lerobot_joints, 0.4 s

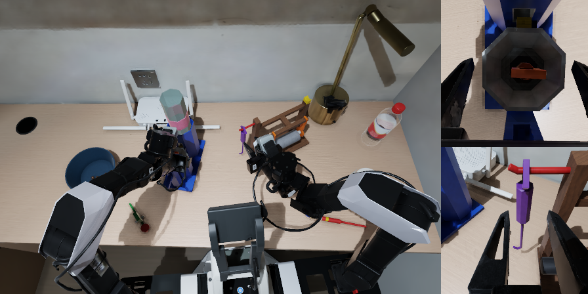R joints 44 97 -34 -56 -24 0, 359 -85 176, 90 35 -24, 37 -93 0, 29. L joints -29 101 -69 15 11 -8, 372 146 119, 55 -18 -81, -31 -95 0, 80. Camera 1 15 851, 47 -1 -88, -12 -99 -5
{"right_j1.pos": 44.1, "right_j2.pos": 97.3, "right_j3.pos": -33.5, "right_j4.pos": -56.2, "right_j5.pos": -23.9, "right_j6.pos": -0.3, "right_grip.pos": 29, "left_j1.pos": -28.8, "left_j2.pos": 101.2, "left_j3.pos": -69.0, "left_j4.pos": 15.1, "left_j5.pos": 11.3, "left_j6.pos": -7.7, "left_grip.pos": 79}

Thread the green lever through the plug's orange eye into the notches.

{"right_j1.pos": 44.1, "right_j2.pos": 97.3, "right_j3.pos": -33.5, "right_j4.pos": -56.2, "right_j5.pos": -23.9, "right_j6.pos": -0.3, "right_grip.pos": 28, "left_j1.pos": -30.5, "left_j2.pos": 94.9, "left_j3.pos": -70.0, "left_j4.pos": 22.2, "left_j5.pos": 12.8, "left_j6.pos": -9.9, "left_grip.pos": 81}
